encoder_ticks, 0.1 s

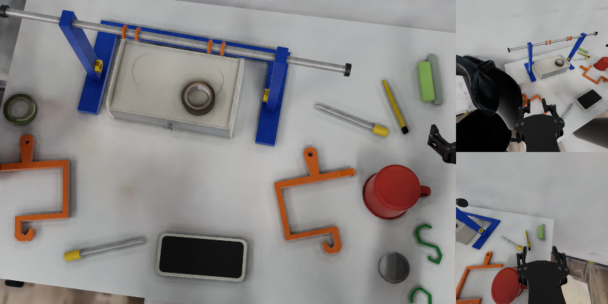R joints -3 13 23 -115 -14 54 51, 468 -335 147, 79 21 -57, 25 -97 0, 70. L joints 75 34 -77 -129 -56 34 -43, 271 417 227, 76 -29 -58, -33 -94 4, 34. Camera 129 14 1100, 25 3 -97, 13 -99 0
2019,2194,2308,742,1887,2663,2626,70,2901,2440,1177,581,1411,2430,1561,34

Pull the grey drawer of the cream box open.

2019,2194,2308,742,1887,2663,2626,70,2814,2431,1336,533,1400,2442,1694,32
